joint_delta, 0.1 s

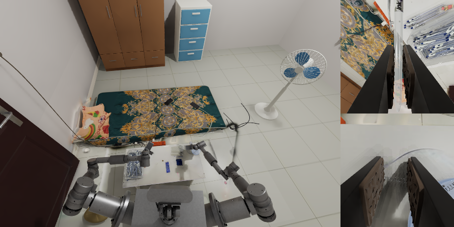R joints 141 -100 -111 -22 24 38 20, 618 -210 17, 44 6 -90, 14 -99 1, 20. L joints 47 84 -32 -105 -18 98 35, 439 205 306, 46 12 -88, -80 49 -35, 7. Camera -87 4 1498, 62 1 -79, 3 -100 1

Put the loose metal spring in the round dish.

R481514500436488541516498 L497510500509495502497497
